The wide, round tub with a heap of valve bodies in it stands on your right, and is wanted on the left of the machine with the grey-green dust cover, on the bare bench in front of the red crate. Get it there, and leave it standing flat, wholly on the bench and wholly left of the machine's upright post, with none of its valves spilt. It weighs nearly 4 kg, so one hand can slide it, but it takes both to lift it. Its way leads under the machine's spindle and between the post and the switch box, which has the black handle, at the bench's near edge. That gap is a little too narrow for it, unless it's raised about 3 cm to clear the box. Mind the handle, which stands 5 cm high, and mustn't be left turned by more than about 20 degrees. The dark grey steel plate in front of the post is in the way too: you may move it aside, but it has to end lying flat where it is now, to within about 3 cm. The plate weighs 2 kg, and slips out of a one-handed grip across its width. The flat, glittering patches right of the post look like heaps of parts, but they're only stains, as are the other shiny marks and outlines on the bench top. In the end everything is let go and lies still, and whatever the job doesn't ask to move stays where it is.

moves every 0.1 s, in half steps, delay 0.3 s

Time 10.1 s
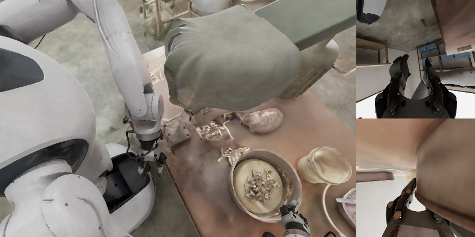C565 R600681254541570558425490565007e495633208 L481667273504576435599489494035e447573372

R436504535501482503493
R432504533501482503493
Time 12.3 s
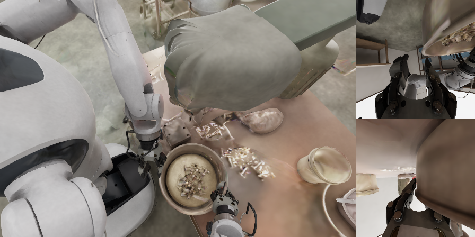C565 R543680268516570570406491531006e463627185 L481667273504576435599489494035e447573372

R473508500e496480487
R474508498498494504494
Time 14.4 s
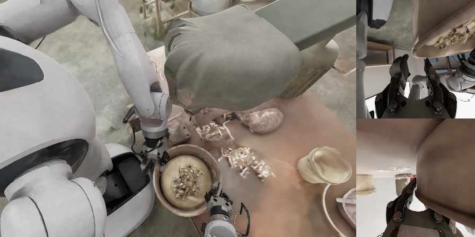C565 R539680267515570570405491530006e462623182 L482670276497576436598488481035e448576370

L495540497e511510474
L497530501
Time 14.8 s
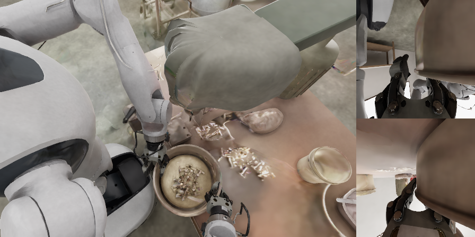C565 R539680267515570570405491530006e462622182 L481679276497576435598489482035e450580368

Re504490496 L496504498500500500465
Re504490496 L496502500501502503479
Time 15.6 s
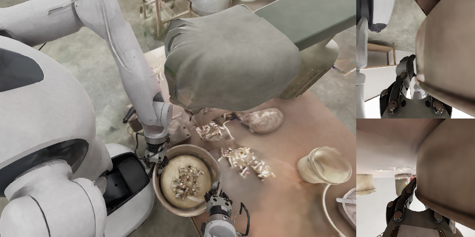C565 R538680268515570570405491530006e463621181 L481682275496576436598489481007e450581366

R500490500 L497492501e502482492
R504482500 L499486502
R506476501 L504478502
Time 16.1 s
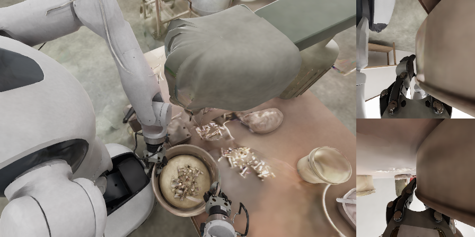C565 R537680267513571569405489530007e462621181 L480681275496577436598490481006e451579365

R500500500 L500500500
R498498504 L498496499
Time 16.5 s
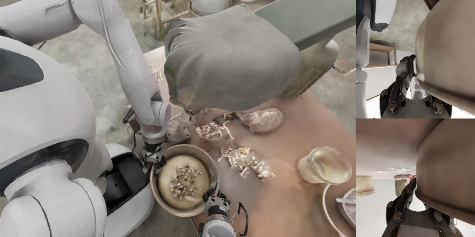C565 R536680267513571569405488530007e462621181 L479681276495577437598490480006e451578365

R504494504 L505490494
R505492503 L505486494
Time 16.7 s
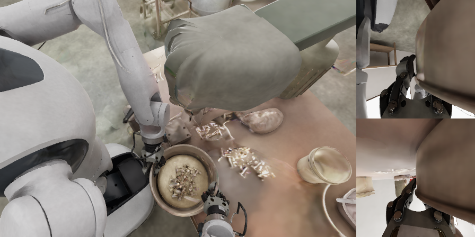C565 R535680267513572569405488530007e462621181 L479681276495577437598490480006e451578365

R504488502 L505484494
R503482504 L505478494
R504476504 L507474495
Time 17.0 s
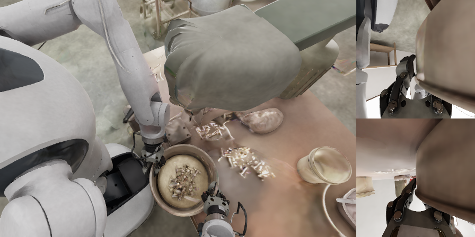C565 R535680267513572569405488530007e462621181 L479681276495578437598490480006e451578365

R508466506 L509470496
R510460507504500496494 L511466496
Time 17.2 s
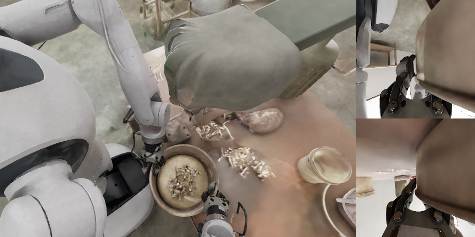C565 R535680267512572568405488530007e462620181 L478680276494578437598491480006e450577365

R513458509505500494494 L514464498
R516458508505500494494 L517464497496498500494
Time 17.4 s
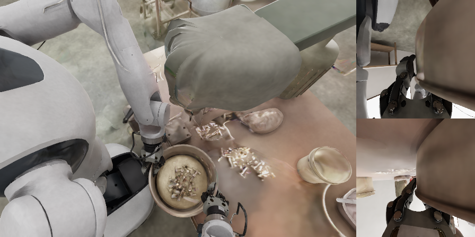C565 R535679267512573568406487530007e461620180 L478679275494578437598491480006e450577365

R519458507504500496494 L518464496e495494515
R519458507504500496494 L518464496e495494515
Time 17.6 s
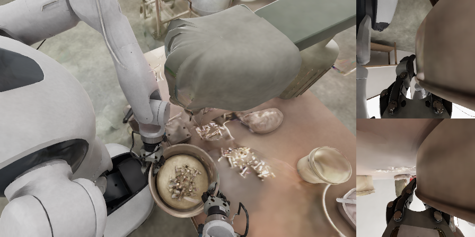C565 R535676267513572568405488530007e461619180 L479676276494578437597491480006e450575366

R518460509505500494494 L517468497495498497494
R516464508505500494494 L513470497
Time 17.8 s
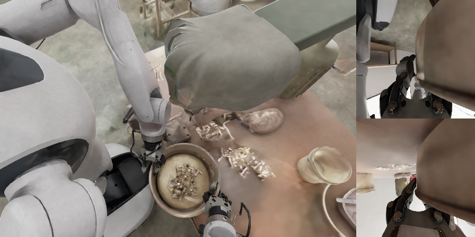C565 R536674267513572568406488530006e462619180 L479674275494577437597491480006e450574366

R512470508504500496494 L511474496
R511474505 L509478496
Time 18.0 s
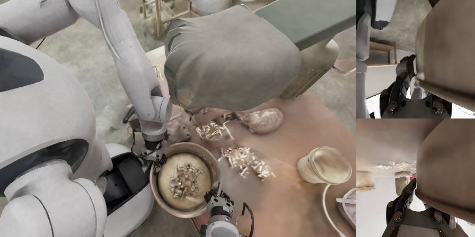C565 R537672267513572568405489530006e462618180 L480672275494577437598491480006e449574367

R510478507 L508484497
R510480507 L508486497
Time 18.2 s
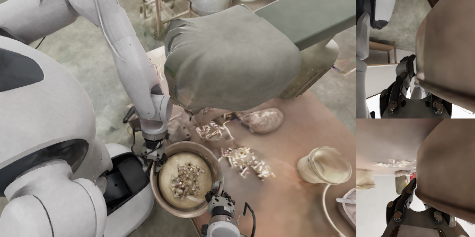C565 R538670267514571569405489530007e462618180 L481670276495577436597490480006e449573368

R508482506504500496494 L508488497
R508482506504500496494 L506488496
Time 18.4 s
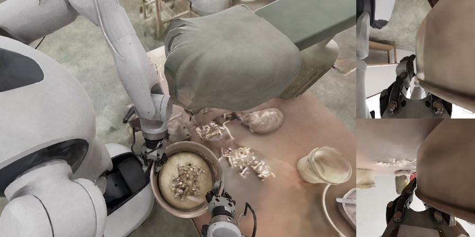C565 R538669267514572569405489530007e463618180 L481670275495577436597490480006e449573368

R508482506 L506488496
R510482507 L508488497
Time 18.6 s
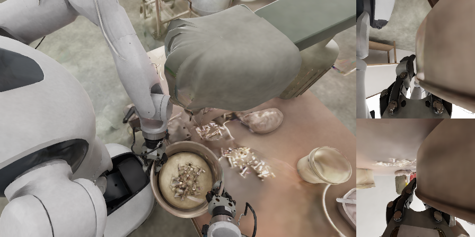C565 R538669267514571569405489530007e463618180 L481670275495577436597490480006e449572368

R510482507 L508488497
R510482507 L508488497
R505482512 L504488500
R502482519504498496494 L499486502496496498494
R494482526504496496494 L492486507496494498494
R491482531504494497494 L487484512497492501494
R487478538504494497494 L485482517497492501494
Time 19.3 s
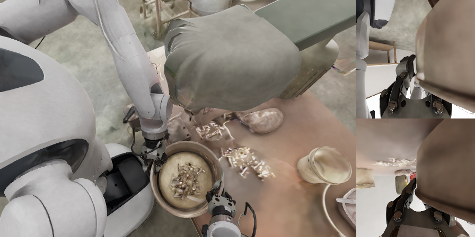C565 R537669268513571569405489530007e463618180 L480670276495577436598490481006e448572369

R483474543504492496494 L482482522498492499494
R479476546504492496494 L478484525498492499494
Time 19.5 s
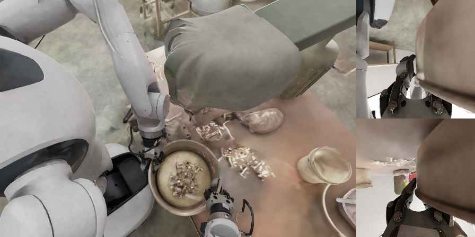C565 R536669269512571569405489528006e463618180 L478669277496577436598490482006e448571370

R478480547504494497494 L478486527498492499494
R478482547504494497494 L477488529498492499494
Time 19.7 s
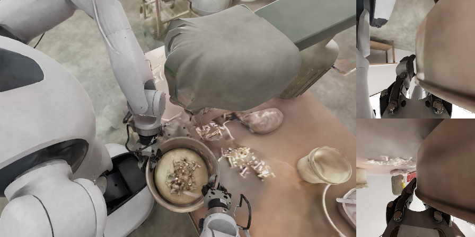C565 R533668273510571569404489525006e464617180 L475668279498577436598490485006e446570373

R478484547504494496494 L478490531498492499494e476494539
R478484547504494496494 L478492531498494499494e473496540
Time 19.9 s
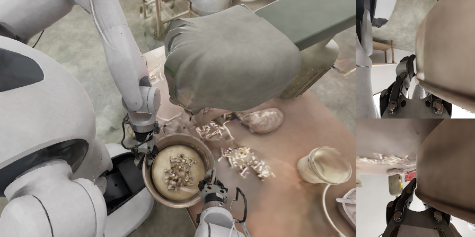C565 R530667277509571569403489523006e466617180 L472668282499576436599490487006e444568376

R479486546504496497494 L478492529498494499494
R478486547504496497494 L478494531498494499494
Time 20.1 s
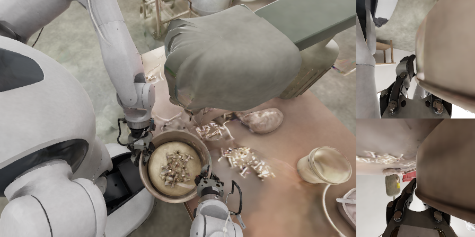C565 R527667282507571570403489521006e467617180 L469667285501577436599490489007e442567380

R478484547504496496494 L477492533
R478482547504496496494 L478490531498496499494
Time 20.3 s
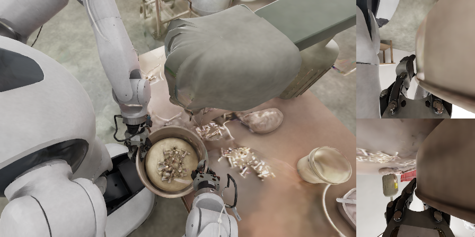C565 R524667286506571570403489520006e469617180 L466667288502576436599490491007e440567383

R478482547504494497494 L478488531498494499494
R478480547504494497494 L478488531498494499494
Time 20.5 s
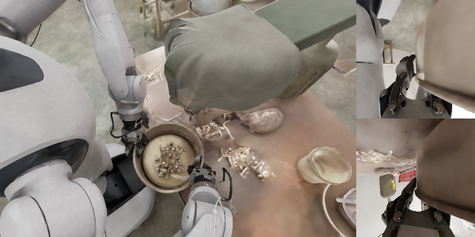C565 R521667290505571570402489519006e471617181 L463667291503577436599490492007e437566386

R479478546504496496494 L478488531
R478478545504496496494 L478486531498496499494
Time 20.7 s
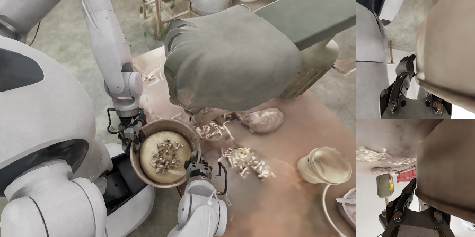C565 R518667294504571570402489517006e474616181 L461667295503577436599490494007e434565389

R477476546504496496494 L478486531
R477476546504496496494 L478486531498496499494
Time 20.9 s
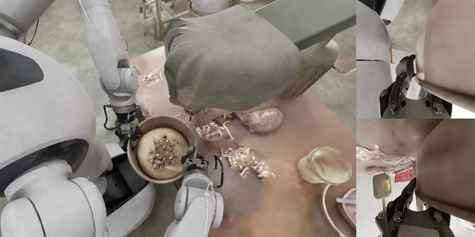C565 R515666298503571570402489516006e477615182 L458666298504577436599490495007e431564391

R477476546504494496494 L476486530498494499494e457490532
R477476546504494497494 L476484530498494499494e455492531
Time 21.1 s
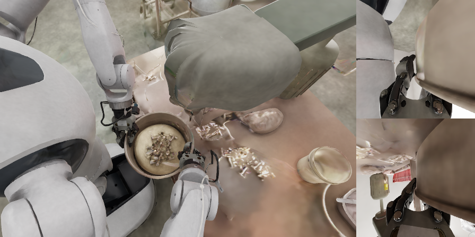C565 R512665301503571570402489516006e480614183 L455666301505577436599491496007e428562394

R477476546504496496494 L478486531
R478476545504496496494 L479488532499496497494
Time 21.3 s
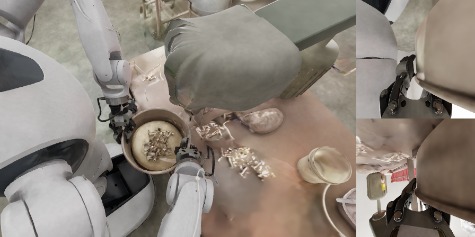C565 R510665305502571570402489514006e484614185 L452665304505577436600491497007e424561397

R477478546504496496494 L477490533
R476480548504496496494 L476492535
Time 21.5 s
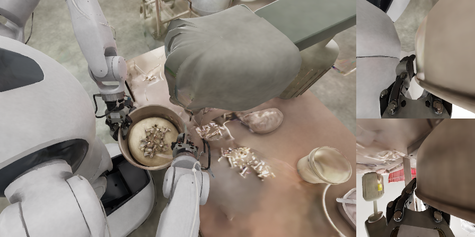C565 R507664309501571570401489513006e487615187 L449664307506576436600491498007e420561400

R476482548505496498494 L476494535498496499494
R474484547505498498494 L476494535
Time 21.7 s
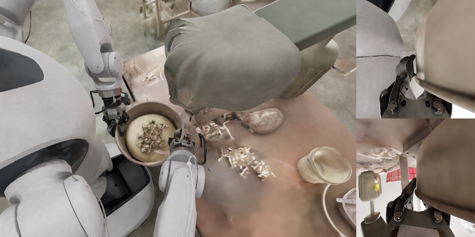C565 R504663313501572570401489512006e489619190 L446663310507576436600490499007e416559402

R476484548505498498494 L477496538
R478482547506498496494 L478496538
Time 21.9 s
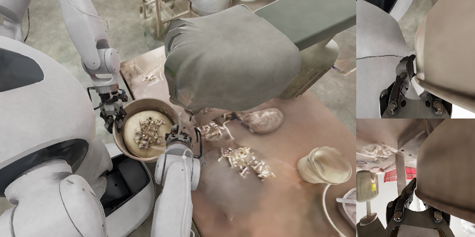C565 R501663317500572570401489511006e489624194 L444663314508576435599490500007e411559404

R478482547506500496494 L478496540
R478484545 L478496543
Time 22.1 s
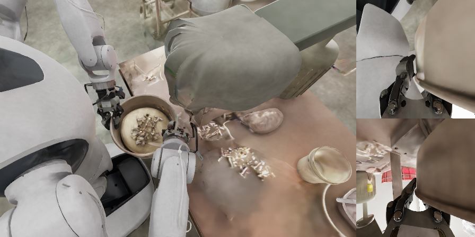C565 R499663320500572570401489511006e489628197 L441663317507576435600490500007e408558405

R478484545504502497494 L478496543500500500494
R482484545504504497494 L482496545501502498494
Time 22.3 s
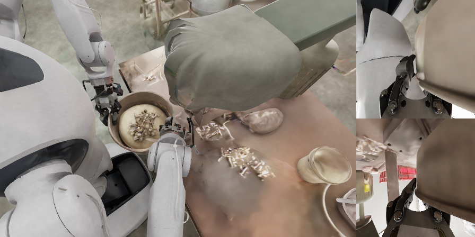C565 R496663325500571570401489511006e489633202 L438663322508576435599490500007e402557407

R482482545505504498494 L483496547501504498494
R485480544505506498494 L487494549500504500494
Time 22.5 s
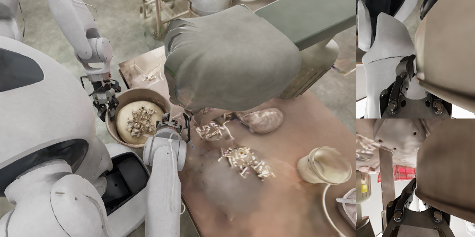C565 R493663328501572570401490512006e489637207 L435663326507576435600490499007e397556408

R500500500500500500494 L500500500500500500494
R500500500500500500493 L500500500500500500494
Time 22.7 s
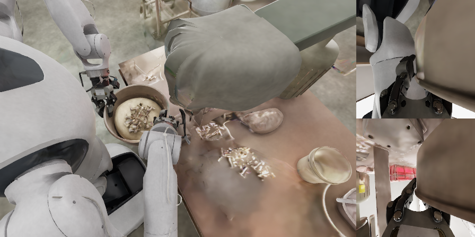C565 R491663332502572570401490513006e489640211 L433663330506577436599490498007e394556408

R512498495 L512506490
R505488503 L510506480
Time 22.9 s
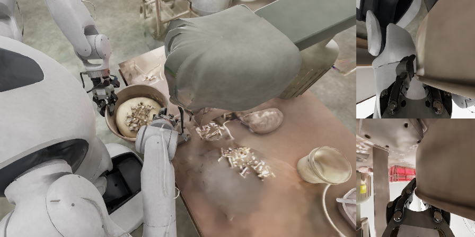C565 R490664332502573568402490514007e489642213 L433665331505578438600491498007e394556408

R502482505505500498494e501498498 L505496480e514504498
R500482509507500499494 L502494487
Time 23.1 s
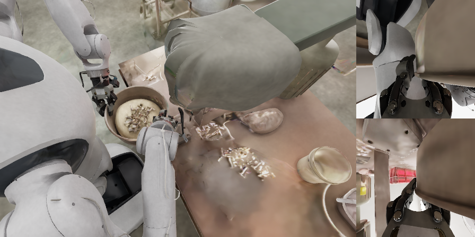C565 R492666331504575566402491516006e489641212 L434666331507579439600491499006e395556408

R497482510507500499494 L503492490
R497482510507500499494 L503492490
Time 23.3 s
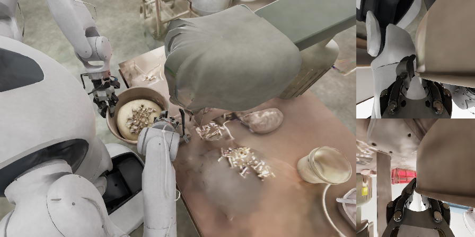C565 R492666330504575566402491516006e489641212 L434667330506579440600491499006e397557408

R497480510507500499494 L501492489
R497482510507498499494 L501492489
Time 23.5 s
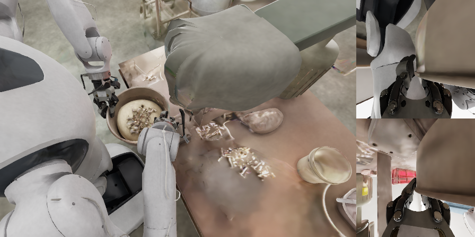C565 R492666330504575566402491517006e489641212 L434667330506579440600491499006e397557408

R497478510507498499494 L503490490
R497474510506500496494 L503486490
R497470510506500496494 L503482490
R499466511508498497494 L503478490497500496495
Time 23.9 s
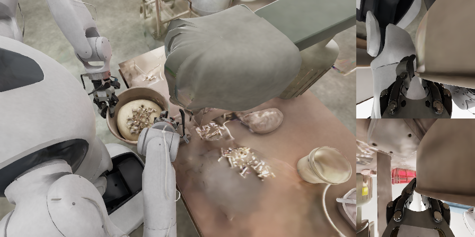C565 R492666330504575566402490516006e489641212 L434667330506580440600491499006e397557408

R499464511508498497494 L503476490
R499462511506500496494 L503476490498500495495
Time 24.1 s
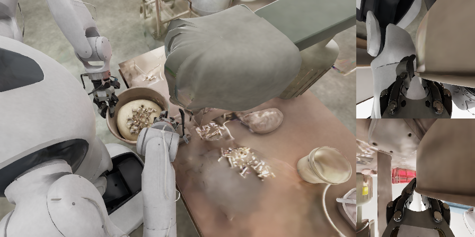C565 R492665330505575566402491517006e489641212 L434666330506580440600491499006e396556408

R497468510506500496494 L503480490
R498470513508498497494 L503484490
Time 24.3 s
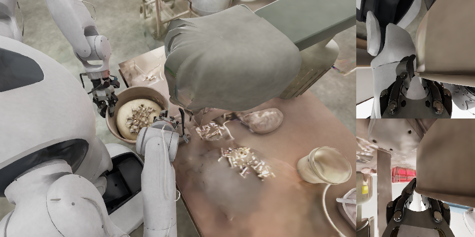C565 R492663330504575566402492516006e489641212 L434665330507580440600491499006e395555408

R496476513508500497494e513494504 L500486496
R494478517507500499494e513496509 L497488501496502498495
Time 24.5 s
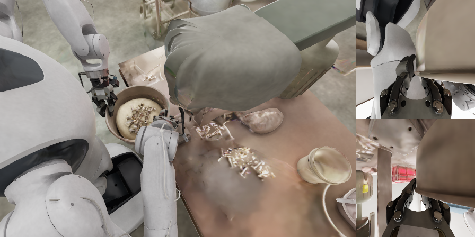C565 R492662330505575566402492517006e490641213 L434664330508580441599489499006e394555408

R491480522505500498494 L494490508495504497495
R489480526505502498494 L493490514495504497495
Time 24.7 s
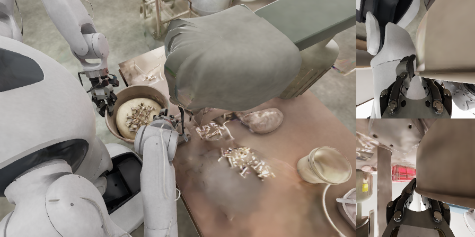C565 R492661330506575566402492517007e491640213 L434663330508580441599489499006e393554408

R488478532507504499494 L493488523496504498495
R487476536507506499494 L493484528498504499495
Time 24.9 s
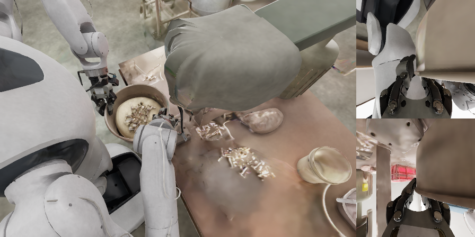C565 R491661331506575566402492517006e491640214 L433663331507580440599489497006e391554408

R487474538508506497494e517506542 L494484530498504499495
R487472540508506497494e523502543 L493484532496506498495
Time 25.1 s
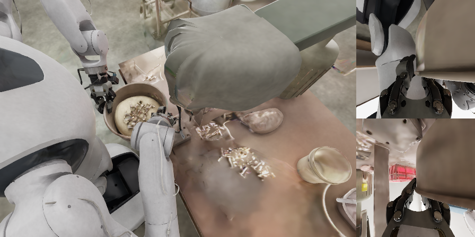C565 R490661333507575566402492519006e491642217 L432663334506580440599489495006e388553408

R489474539506504496494 L495486533495506497495
R491476540505504498494 L496488534496506498495
